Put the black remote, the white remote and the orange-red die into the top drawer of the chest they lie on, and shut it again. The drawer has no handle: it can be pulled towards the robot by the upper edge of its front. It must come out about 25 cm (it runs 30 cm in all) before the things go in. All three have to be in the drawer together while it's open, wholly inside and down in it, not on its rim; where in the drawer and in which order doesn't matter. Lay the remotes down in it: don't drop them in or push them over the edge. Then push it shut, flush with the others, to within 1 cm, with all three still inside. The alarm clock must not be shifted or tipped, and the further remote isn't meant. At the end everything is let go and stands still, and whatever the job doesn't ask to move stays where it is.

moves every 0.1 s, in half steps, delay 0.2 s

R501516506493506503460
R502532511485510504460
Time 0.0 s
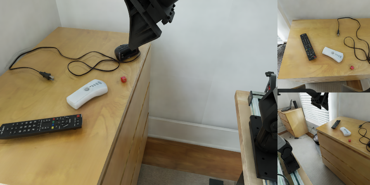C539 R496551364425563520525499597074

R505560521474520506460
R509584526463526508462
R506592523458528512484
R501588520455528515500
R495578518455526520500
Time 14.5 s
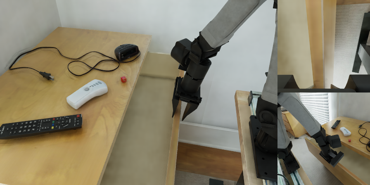C539 R534630380478597504595522477031

R582510474499494484500
R570508476500496486500
R565506477499496487500
R559506478498498486500
R555506477498498486500
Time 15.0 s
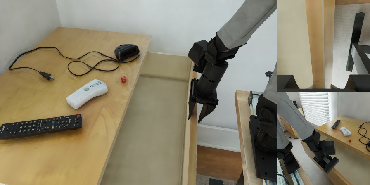C539 R544631378480598504595521478031

R554506479498498486500
R552506478499498487500
R554506479499500487500
R548506480499500487500
R541506483498500486500
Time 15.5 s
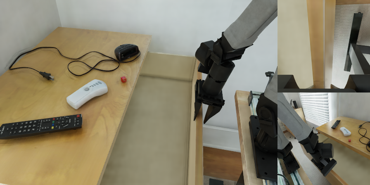C539 R548631378479598504595521479031

R534506482498500486500
R531506483498500486500
R531506483498500486500
R531506483498500486500
R529506486499500487500
R529506486499500487500
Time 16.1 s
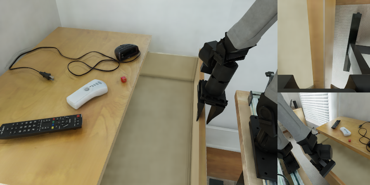C539 R550631377480598504596521479031

R524506487498500489500
R518506488497500490500
R511506491496500495500
R506504492
R500502493
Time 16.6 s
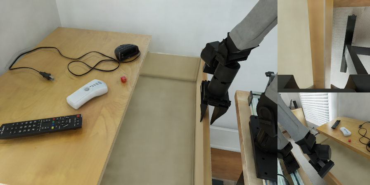C539 R553631376485599506596516479031

R496502495
R493500495
R493500495
R493500495
R493500495
R492500497
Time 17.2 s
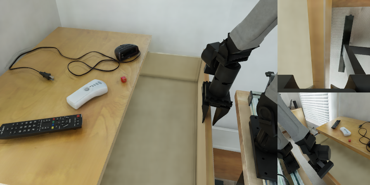C539 R554632376487599505597514479031

R492498497
R494498498
R493498500
R494498501
R494498501
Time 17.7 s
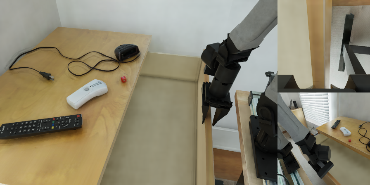C539 R554632375486599504597514479031

R496498502
R495474504500500500540
R492450504500500500540
R490412515509490504531
R482382536521480512509
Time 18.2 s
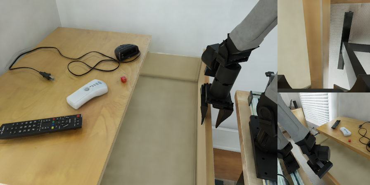C539 R556630371489599497597510478065

R480376540526468516500
R484384526523460516500
R477404508520452517500
R464416502520448517500
R438426501523446519500
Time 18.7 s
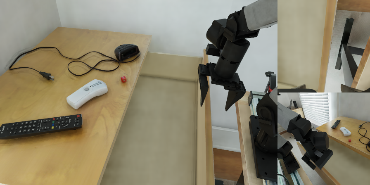C539 R555610375484599506598517494074

R418432506527446521500
R431448515522462520500
R421456518522470520500
R411460519521472522500
R396460515524470522500
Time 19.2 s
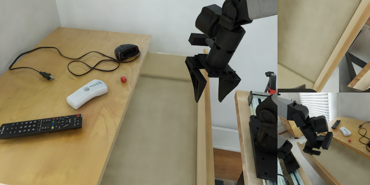C539 R547602371477597505595521524074

R386464520524472524500
R379468523524476524500
R375472525524478524500
R371472524525476527500
R368470525527476528500
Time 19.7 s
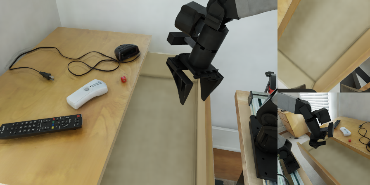C539 R532600367473596504585522548074

R372468523525476530500
R369468520525474530500
R367468519524472532500
R371468517524472532500
R369466516524470532500
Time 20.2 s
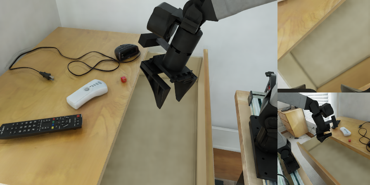C539 R515600365467594505573523564074

R367466512524468532500
R368464510523468530500
R368466508523466530500
R366464506523466530500
R372466505521466529500
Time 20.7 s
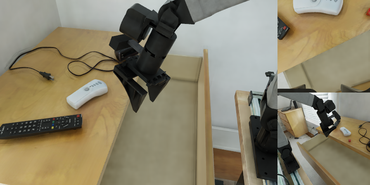C539 R498600364459591503557522579074

R370464504520466531500
R370464502520464531500
R372464501518466530500
R370464497518464530500
R368464493518462530500
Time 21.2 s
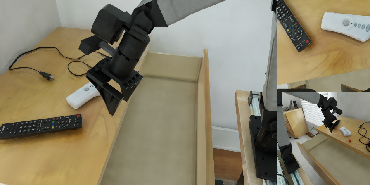C539 R481599362454589501538518591074

R374464492517464529500
R372468488515462530500
R373470487515460530500
R381472485514462529500
R382478484513462526500
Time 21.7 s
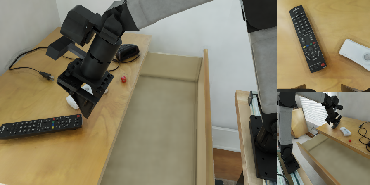C539 R463599361448585498517512598074

R392480483512464525500
R401482485510468524500
R417484486508472523500
R433482487505478521500
R439480489503480519500
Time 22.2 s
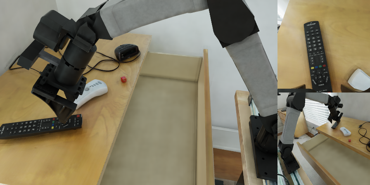C539 R448601359444583494499506600074

R439478489503482519500
R440478488503482519500
R443480487503484519500
R449482486503486517500
R448482488503486517500
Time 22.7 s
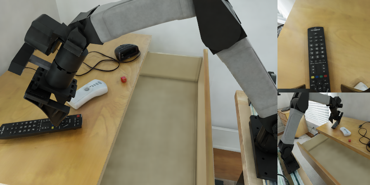C539 R443603358443582491491504599074

R446480489502486518500
R452478488502488518500
R458476490500490517500
R461474490500492517500
R460472491500494517500
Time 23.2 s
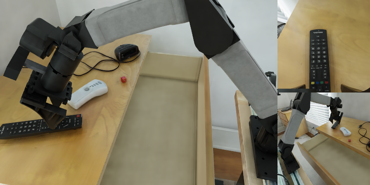C539 R441604358443582490487503599074

R460474491500494517500
R461474490500494517500
R466476493500494514500
R475482494499496512500
R483490500500498507500
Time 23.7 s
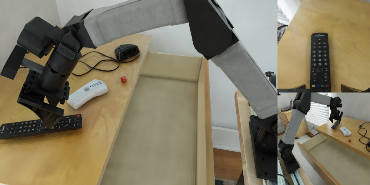C539 R438602357440579489484502599074

R493498503
hold
hold
hold
hold
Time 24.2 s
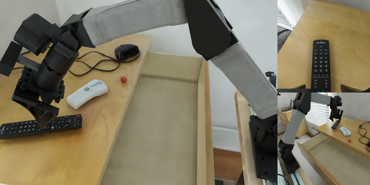C539 R436601357437577488483502599074

hold
R493514495501500496500
R488528489501498491500
R488542486502498490500
R499552484501498488500
R508548489501498488500
R508540496501500491500
R504528501
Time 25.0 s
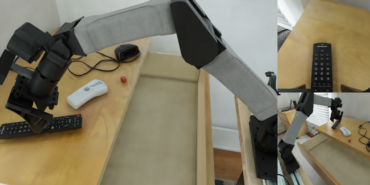C539 R432607355439578487481502598074

R500522500
R499516502
R497514500
R497508500
R497504500
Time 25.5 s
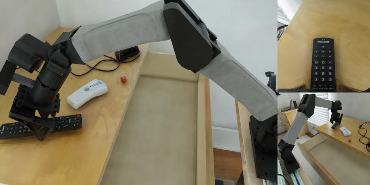C539 R432612354442580486481503598074

R497502500502502501460
R500502500503502500460
R500504500503502500460
R502504501503502500460
R502504501503502500460
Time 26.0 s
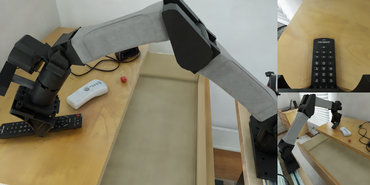C539 R432612354441580486481503598045

R502504501503502500460
R504490501
R506478502
R514456500
R521432498
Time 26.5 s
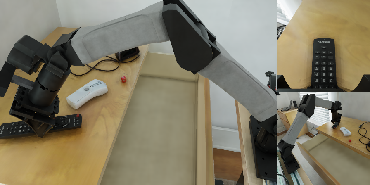C539 R432612354441580487481502598045

R531416497
R539398496
R527402497
R516414499500500507490
R508436499500500507490
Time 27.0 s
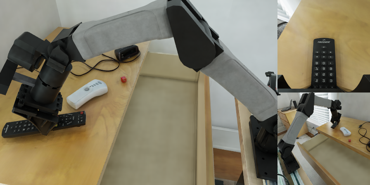C539 R436607354444582488482502598045

R510456500
R508458499
R507456500
R506458499
R503464500500500507490
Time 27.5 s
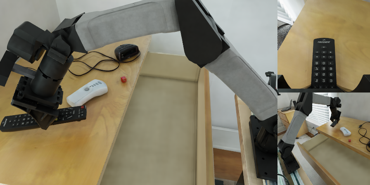C539 R437603354444582488482502598045

R500478500
R498496499
R496508499
R496512499
R496512499
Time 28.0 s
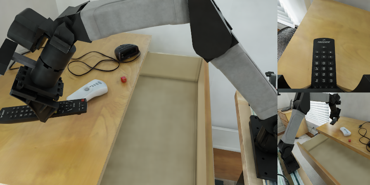C539 R437597354441580488482501598045

R497512500
R497512500
R497512500
R498510499
R498510499
R500510500
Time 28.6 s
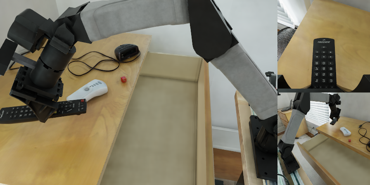C539 R437597354440579488482501598045

R500510500
R501510498
R501508498
hold
R524500497498496499490
R548498497498492499490
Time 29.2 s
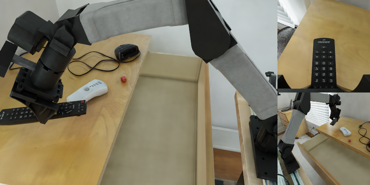C539 R437599354441580488482501598045

R577494495500486500490
R584464495501482506490
R571432503503482517490
R559422507503482524490
R560432508504482522490
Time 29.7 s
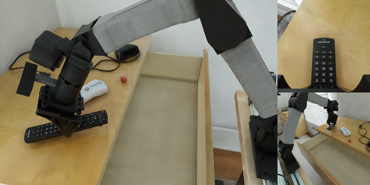C539 R454607351451585482475506597045

R570450505502480518490
R551462504502484514490
R555466502504484512490
R558464501504484512490
R576464499502482511490
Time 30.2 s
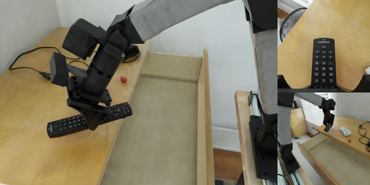C539 R467603352448582477466505594045

R559464502502484511490
R558466504502484511490
R566474500502482511490
R584480498501482508490
R567478498503484507490
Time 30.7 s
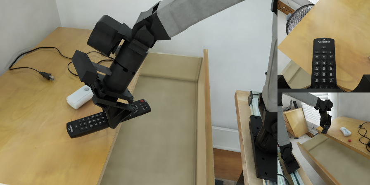C539 R481601351449581472458504591045

R562486499501482508490
R567498498501480506490
R587512495499478504490
R567504495502482504490
R555516495501480506490
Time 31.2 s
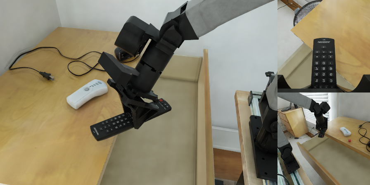C539 R496603351450581467449504586045

R548532494501476506490
R556550497501474506490
R543536498501478506490
R520540499503480510490
R499546502502480514490
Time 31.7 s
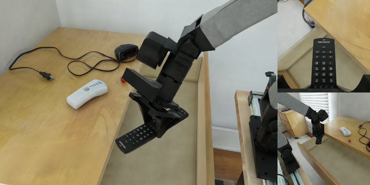C539 R509613350458581461439507579045

R496568502502482511490
R500558503500486507490
R495558504501490508490
R484558506504494512490
R482572505504496512490
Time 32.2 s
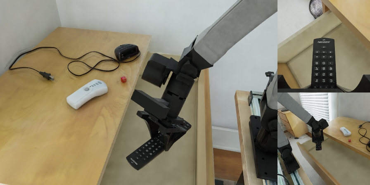C539 R511625349460581457433507574045

R488556504503498510490
R485554504502498511490
R477556508502498514490
R477572508504498512490
R487580505503498510490
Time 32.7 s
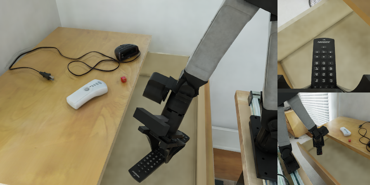C539 R510639349460581456432506573045

R484572506503498510490
R476544510504498512490
R473534511504500515490
R469526513504500515490
R473524511504500512490
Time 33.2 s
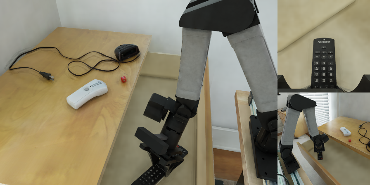C539 R512655349461581456432507573045

R480522508501500508490
R480516508501500508490
R480516508503500507490
R484514506501500506490
R487512505
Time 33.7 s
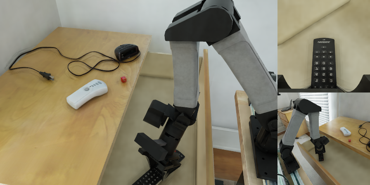C539 R511661349459580457432504573045

R489510505
R489510505
R490510503
R490506503500500503530
R492504504500500503530
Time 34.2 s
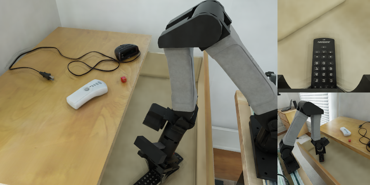C539 R510664349458580457432504573045

R495504504502500501529
R498502503500500500509
hold
hold
hold
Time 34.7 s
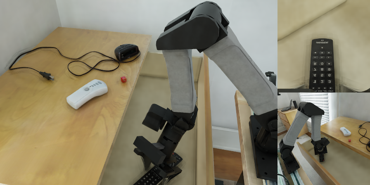C539 R509664350456579457432502573074

R504500501
R507500500
R507500500
R504500501
hold
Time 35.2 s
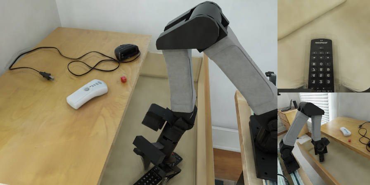C539 R509664350456579457432502573074

hold
hold
hold
hold
R497476500
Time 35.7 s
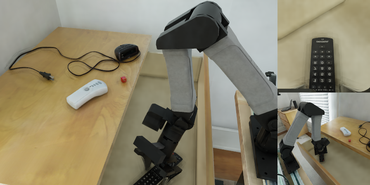C539 R509664350457579457432503573074

R497452500
R497412500
R494382501
R498366499
R511366495501498496500
R527370489498498489500
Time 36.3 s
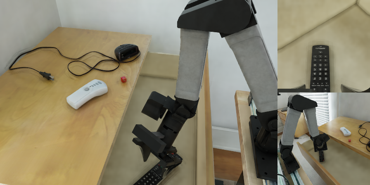C539 R506647351453578458432498573074

R534374487496498485500
R529374491496496485500
R525372493496496485500
R510378507496496485500
R499382519496496485500
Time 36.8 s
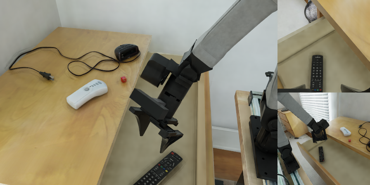C539 R504618352452577459431496572074

R475404539496496488500
R459420552496496488500
R456458552496496488500
R457484548495494487500
R461496541495494489500
